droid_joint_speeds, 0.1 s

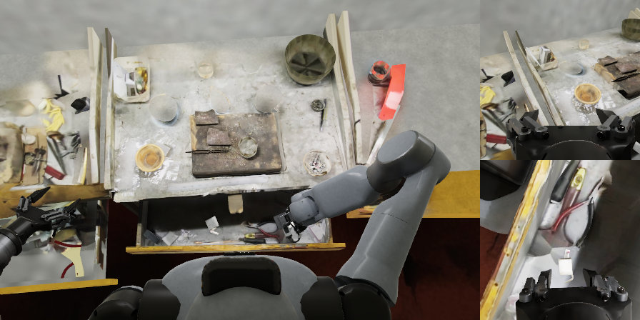R joints -154 -59 58 108 35 -33 -10, 277 -199 -172, 5 2 -100, 91 41 5, 50. L joints 133 -52 -110 -122 -51 35 50, 294 450 235, 74 -31 -60, -37 -93 2, 90. Camera 44 2 1150, 34 -1 -94, -3 -100 0

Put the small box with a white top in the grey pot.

[0.04, -0.23, -0.26, -0.07, 0.34, 0.21, 0.33, 0.62, 0.00, 0.00, 0.00, 0.00, 0.00, 0.00, 0.00, 0.00]
